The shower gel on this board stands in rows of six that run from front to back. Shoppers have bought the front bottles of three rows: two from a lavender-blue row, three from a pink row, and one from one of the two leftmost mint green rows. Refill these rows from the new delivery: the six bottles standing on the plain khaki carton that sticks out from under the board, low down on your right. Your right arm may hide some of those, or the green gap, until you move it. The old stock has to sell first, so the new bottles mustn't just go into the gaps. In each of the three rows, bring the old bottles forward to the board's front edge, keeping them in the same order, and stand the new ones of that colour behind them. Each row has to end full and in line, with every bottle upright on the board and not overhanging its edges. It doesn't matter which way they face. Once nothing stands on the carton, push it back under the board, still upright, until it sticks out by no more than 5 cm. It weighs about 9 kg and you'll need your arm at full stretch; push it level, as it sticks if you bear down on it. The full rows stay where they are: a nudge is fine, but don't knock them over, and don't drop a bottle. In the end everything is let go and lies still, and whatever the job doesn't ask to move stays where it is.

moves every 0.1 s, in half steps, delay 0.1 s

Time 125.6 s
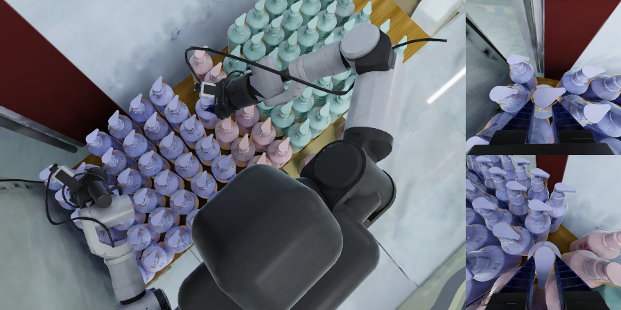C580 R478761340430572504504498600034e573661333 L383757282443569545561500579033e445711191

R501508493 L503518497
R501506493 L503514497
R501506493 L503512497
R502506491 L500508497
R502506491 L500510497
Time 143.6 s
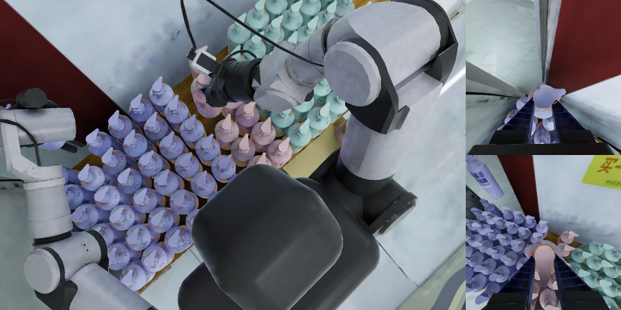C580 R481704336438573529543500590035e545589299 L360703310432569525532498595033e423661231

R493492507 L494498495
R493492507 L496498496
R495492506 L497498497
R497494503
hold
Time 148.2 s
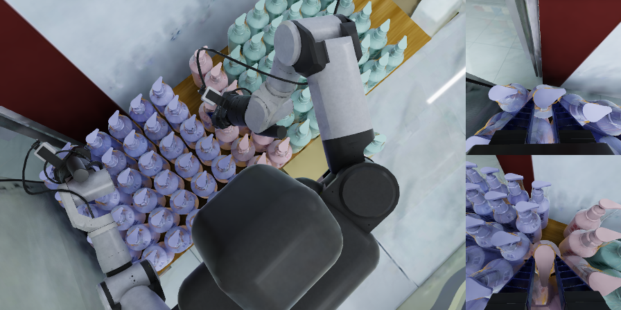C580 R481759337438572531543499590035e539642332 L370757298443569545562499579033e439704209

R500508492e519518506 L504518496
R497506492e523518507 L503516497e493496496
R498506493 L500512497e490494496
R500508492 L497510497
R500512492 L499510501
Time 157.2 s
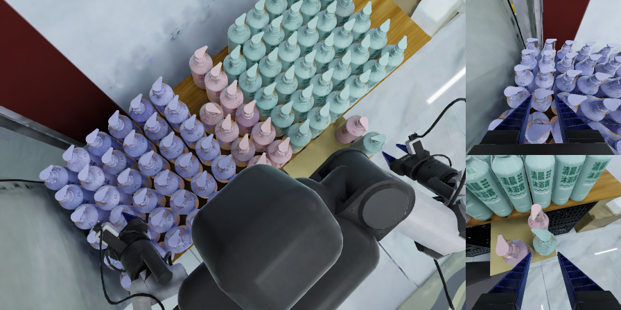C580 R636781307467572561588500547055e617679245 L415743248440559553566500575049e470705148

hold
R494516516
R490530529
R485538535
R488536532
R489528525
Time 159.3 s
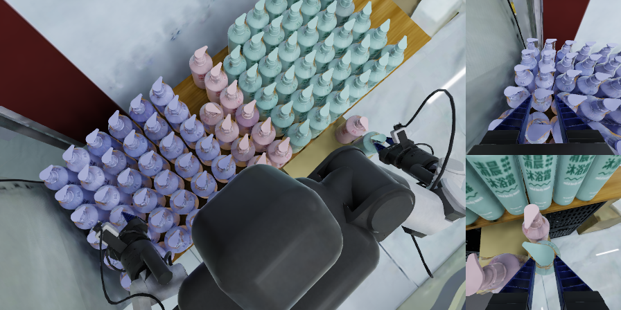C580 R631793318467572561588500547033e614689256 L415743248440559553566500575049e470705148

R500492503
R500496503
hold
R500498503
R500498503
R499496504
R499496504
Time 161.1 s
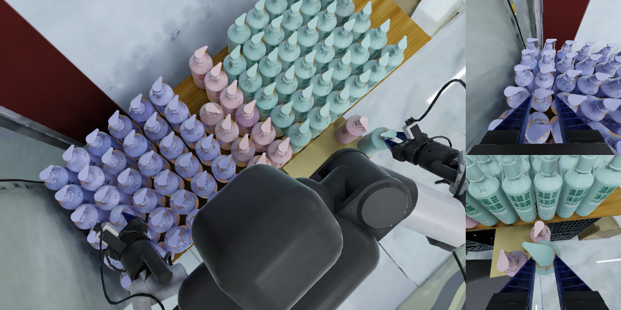C580 R631772317459572556580500560033e621672250 L415743248440559553566500575049e470705148

R497382500501478499490
R496382502500478500490
R495384503500478500490e512402516
R489382509501478499490e507402522
R485388508497476497490
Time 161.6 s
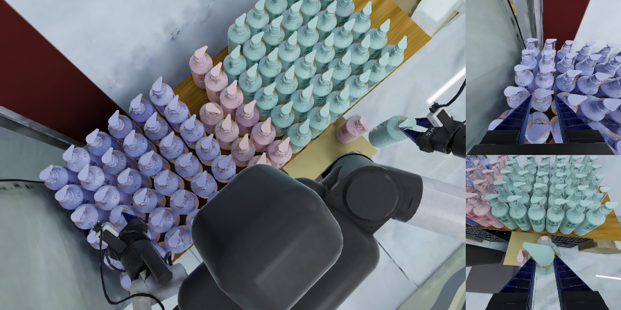C580 R630740319448571547566499575033e625649251 L415743248440559553566500575049e470705148

R474390520499474499490
R468392536500474500490
R460410542500474500490
R456428547501476499490
R454446545500478500490
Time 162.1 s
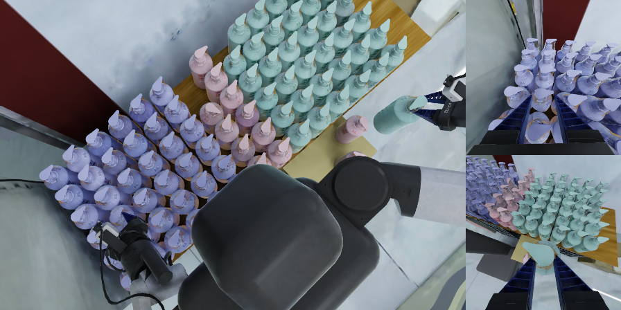C580 R623716325439572534549500587033e625632258 L415743248440559553566500575049e470705148

R454458542500480500490e492468549
R456470544500482500490e490472550
R457478545501482499490
R456478547500482500490
R453480549500484500490
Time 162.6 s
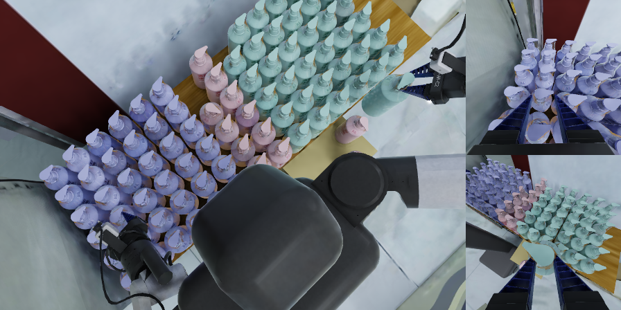C580 R609705337434572520529500596033e622625272 L415743248440559553566500575049e470705148

R452484548503486500490
R452486548503486500490
R451490550500486500490e482492559
R449492551500486500490e480494562
R453494547501486499490
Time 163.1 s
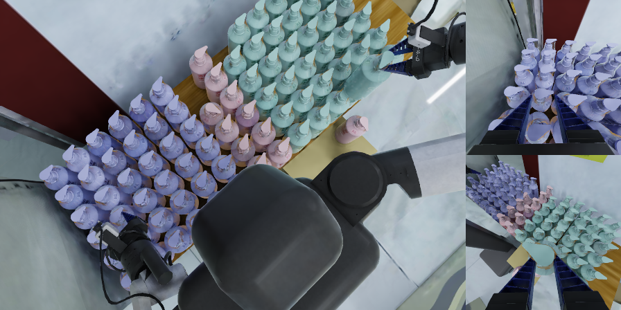C580 R595702350431572510515500599033e619624286 L415743248440559553566500575049e470705148

R453496547501488499490
R449496548501490501490
R448496550501490501490
R446496549501490501490
R443496549503492500490
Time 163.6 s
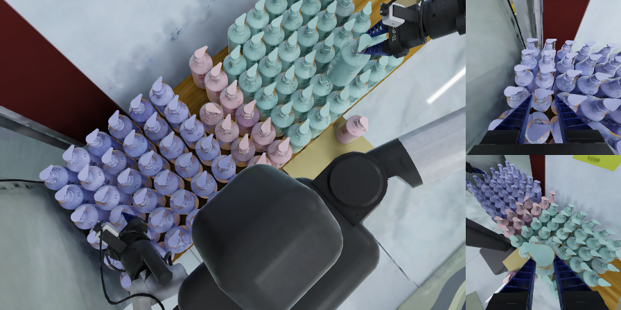C580 R582702361431572502503501600033e614626299 L415743248440559553566500575049e470705148

R445496547503492500490
R445498547503494500490
R442498545501496501490
R442498545503496503490
R440498543
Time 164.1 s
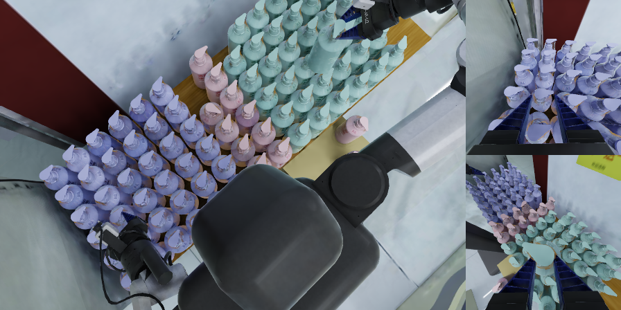C580 R566702371431572497496501600033e606628311 L415743248440559553566500575049e470705148

R440498543
R439496539
R437496538
R436496536503504500490
R434496535503506500490
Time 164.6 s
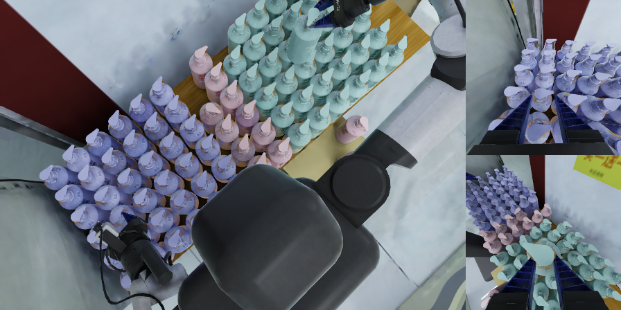C580 R550703380431572497496501600033e598630319 L415743248440559553566500575049e470705148

R432494531503508503490
R429496528503510503490
R431496527503510500490
R428494524501510501490
R426492526503512503490
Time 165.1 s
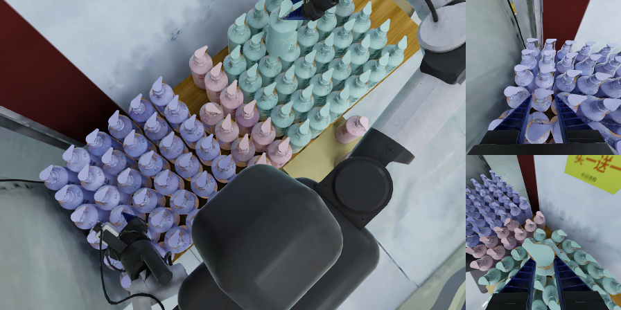C580 R533704387431573503505501600033e593631323 L415743248440559553566500575049e470705148

R428492524504514501490
R428490521504516501490
R425490519503516503490
R426490520503516503490
R428492521503516503490
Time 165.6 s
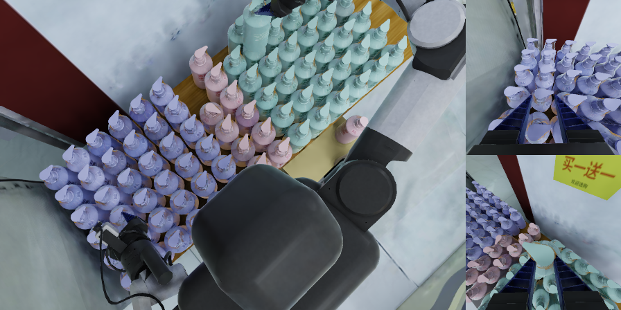C580 R515705391432573513519500598033e587630326 L415743248440559553566500575049e470705148

R428490521504518501490
R430490518504518501490
R436488518503516503490
R454490515503512503490
R466488518504510501490
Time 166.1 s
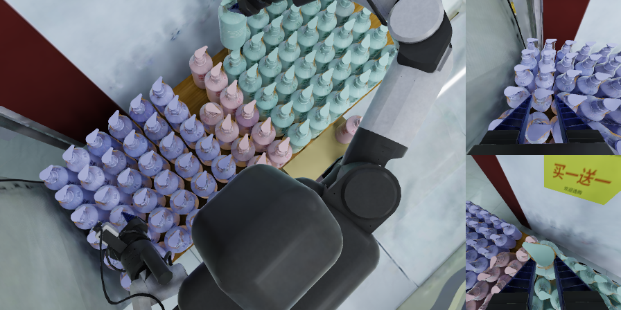C580 R498705394435573522533501594033e579629329 L415743248440559553566500575049e470705148

R470488516504510501490e473484503
R470486516506508502490
R475486516504506501490
R482488514504506501490
R484486515504506501490
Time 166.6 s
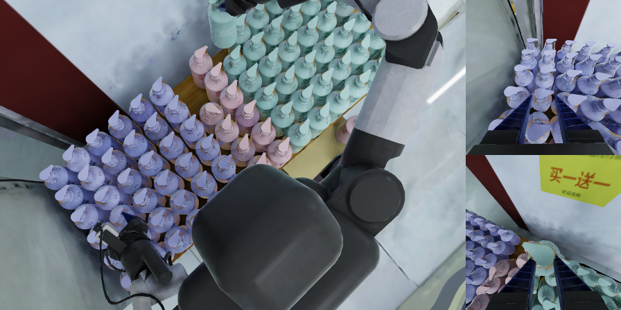C580 R492706395437573527540500592033e573627330 L415743248440559553566500575049e470705148

R488486513504504504490
R488486513
R490486515503504503490
R487488515504506501490
R488488513504504501490
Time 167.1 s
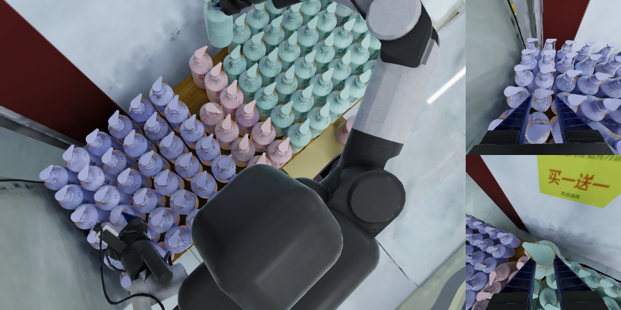C580 R489706396438573529542501591033e571626330 L415743248440559553566500575049e470705148

R492486512
R495486512
R497486513
R498486511
R498486511
R498486511
R499488510
R499490507
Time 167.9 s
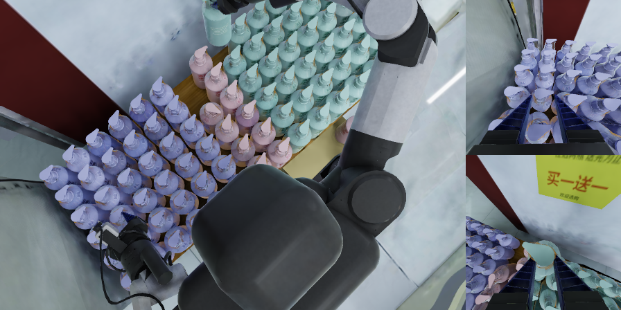C580 R488705397438573530543500590033e570626330 L415743248440559553566500575049e470705148

R499496504
hold
hold
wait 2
R499514499
R499528499
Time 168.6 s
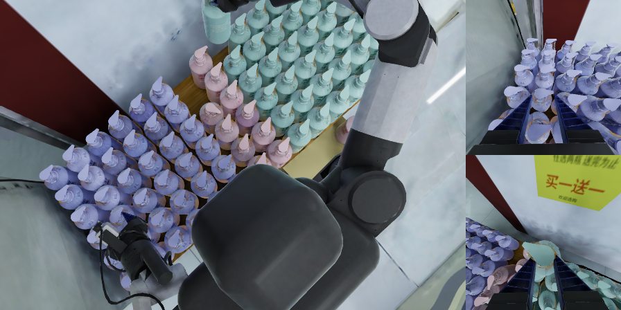C580 R488704398438572531543499590033e570626330 L415743248440559553566500575049e470705148

R500554497
R500570497
R503576497
R503574500
R503574500
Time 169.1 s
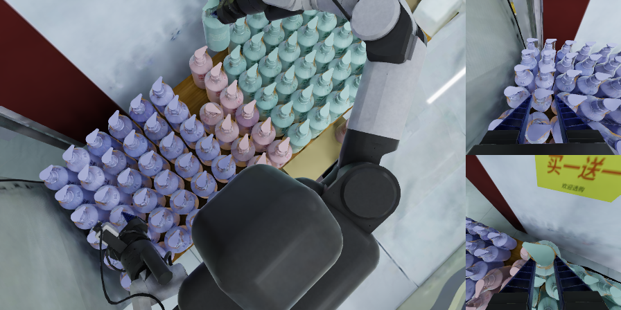C580 R487718398437572531543499590033e567633333 L415743248440559553566500575049e470705148

R503576500
R504576498
R504574498
R504574498
R503574500
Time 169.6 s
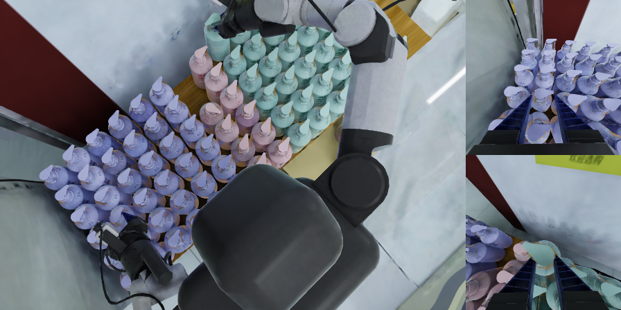C580 R487737397437572531543499590033e564645335 L415743248440559553566500575049e470705148

R504574498
R506566500
R506546500
R505536497
R505534494
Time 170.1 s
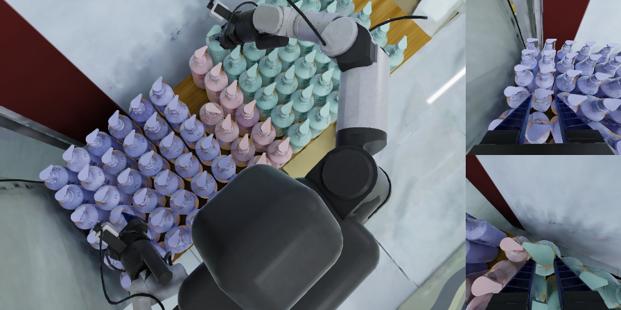C580 R487752398438572531543499590033e562658335 L415743248440559553566500575049e470705148

R507534493
R504526496
R503520497
R502514494
R504512496
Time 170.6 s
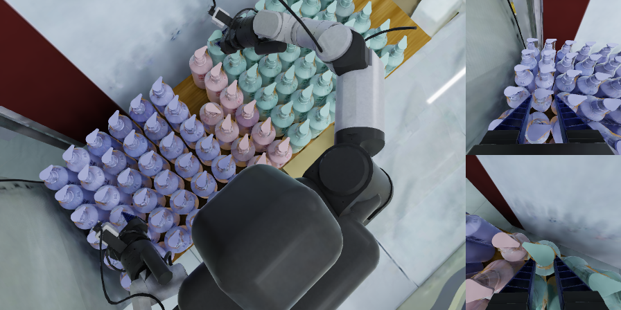C580 R488758397438572531543499590033e561663334 L415743248440559553566500575049e470705148

R501514496
R502514494
R502514494
R501516496
R501512496
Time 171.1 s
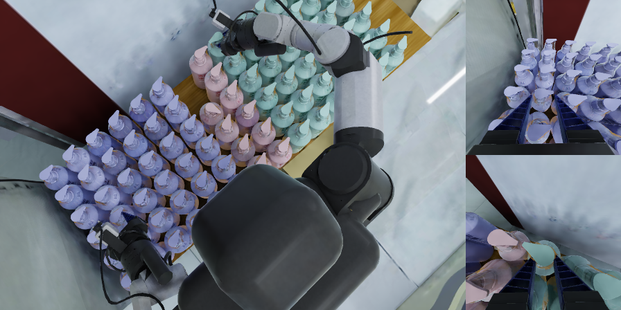C580 R488761397438572531544499590033e561665333 L415743248440559553566500575049e470705148

R502508494
R501504496
R501502496
R501502496
R501502496
R501502496
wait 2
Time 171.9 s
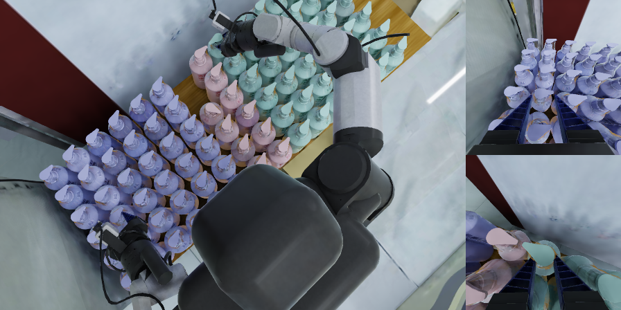C580 R488762396438572531543499590033e560666333 L415743248440559553566500575049e470705148

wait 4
R500500500500500500518
R500500500500500500518
R500500500500500500515
R501504496
R501504496
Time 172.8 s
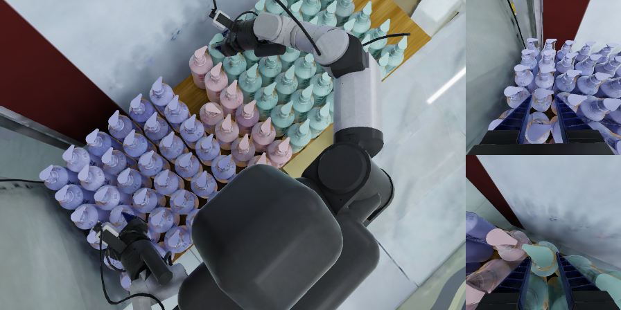C580 R488761397437572531544499590050e561666333 L415743248440559553566500575049e470705148

R501504496
R501504499
R515486492
R530468484
R552440474
R564424461
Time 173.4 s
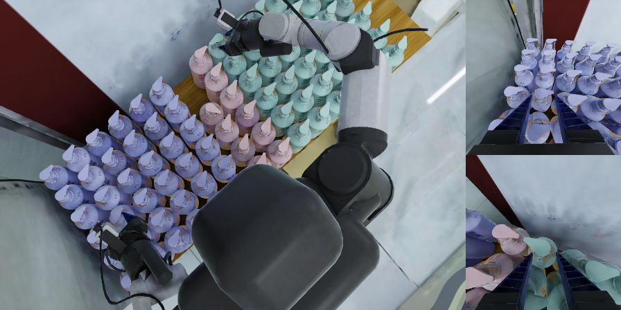C580 R493757395438572531544499590050e567659333 L415743248440559553566500575049e470705148

R573420457500500497500
R571424453498500496500
R563438459497500497506
R553452467497500497506
R549460469497500497500
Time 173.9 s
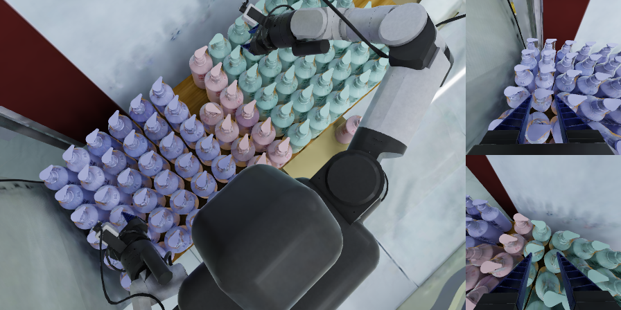C580 R512738386440574532545498589054e585638329 L415743248440559553566500575049e470705148

R551462470497502497500
R553466470497504497500
R553466470
R552470469499504499500
R553474470499506499500
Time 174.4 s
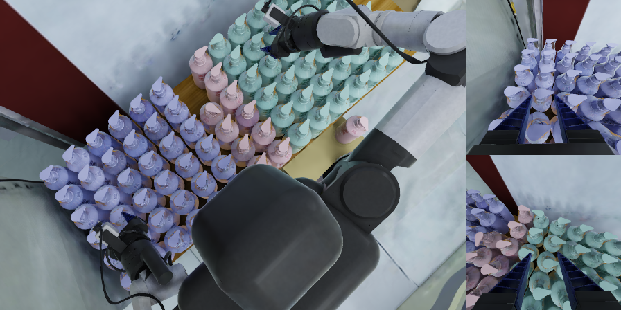C580 R527729379443576532548499588055e599631319 L415743248440559553566500575049e470705148

R553476467499506499500
R556478467499506499500e571532432
R557486465500506500500e567536428
R552488466500508503500
R557492465500510503500
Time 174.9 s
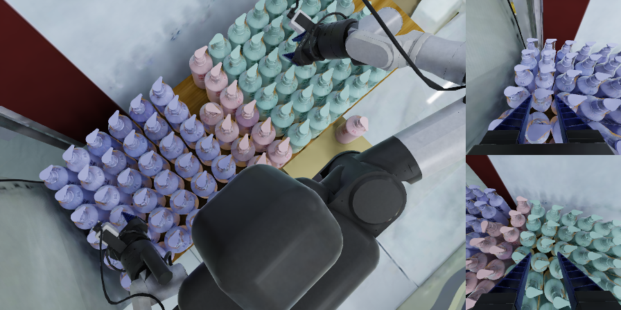C580 R543724371446577535553499585055e615635302 L415743248440559553566500575049e470705148

R560498465500512503500
R562504464500512500500
R562506464500512500500
R560510462501512501500
R560512462501512501500
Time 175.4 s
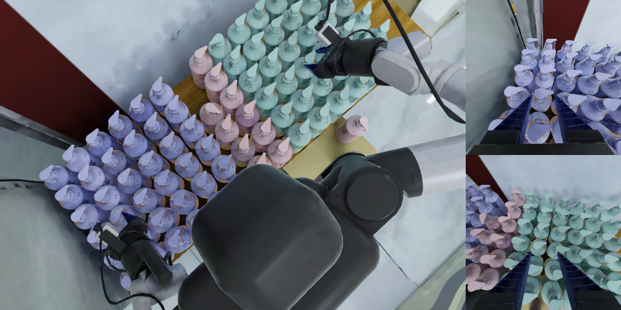C580 R559725362449576542562499578055e623638285 L415743248440559553566500575049e470705148

R560516462500514503500
R559518464500514503500
R559520464500514503500e505500440
R559520464501516501500e502498440
R560522462501516501500
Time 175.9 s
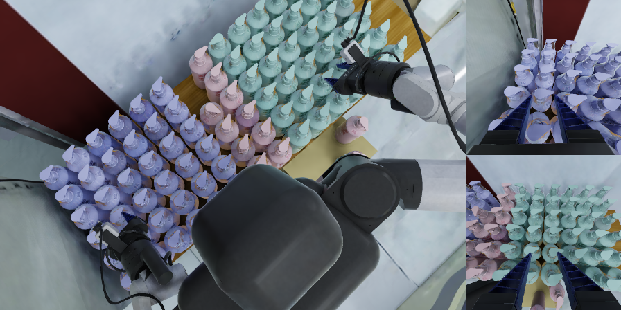C580 R574729353453574549572499570055e626640267 L415743248440559553566500575049e470705148

R556522461501516501500
R556524461500518503500
R556526461501516501500
R557530463500518500500e492510452
R553532464499518501500e491508459
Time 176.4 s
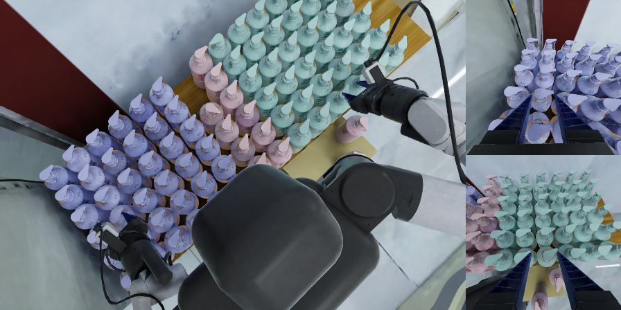C580 R589735344460572556581499558055e625644251 L415743248440559553566500575049e470705148

R554538463499516501500
R552542466500516500500
R544546469500514500500
R542550471500514500500
R540554474499512501500
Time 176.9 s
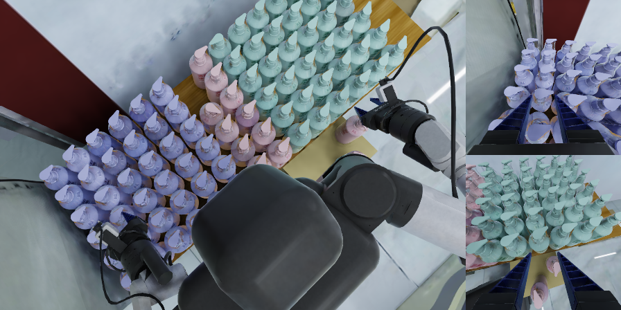C580 R601744336468572561588499548055e623650241 L415743248440559553566500575049e470705148

R537556477499510501500
R536558478500510500500e488544487
R533562478500510500500e488544489
R531564480499508501500
R529564480500508503500
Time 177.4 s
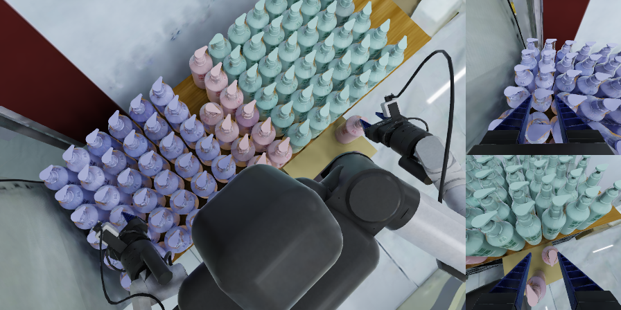C580 R610758329473572564592499540055e619661236 L415743248440559553566500575049e470705148

R529560483501508501500
R525552487500506500500
R518538492
R514530494501504501500
R512528495
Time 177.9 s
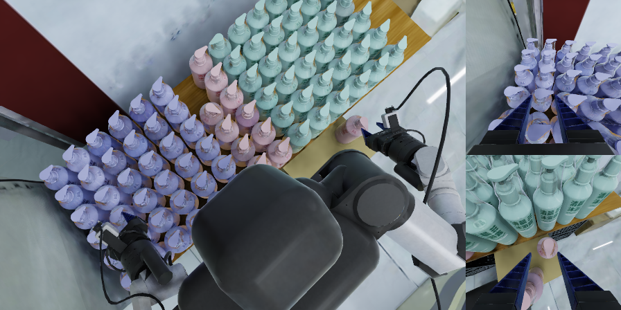C580 R617773325476572565594499535055e614675234 L415743248440559553566500575049e470705148

R510524495e498514509
R508518497500502500500e500506508
R507516495
R504514498
R504512498500502500500
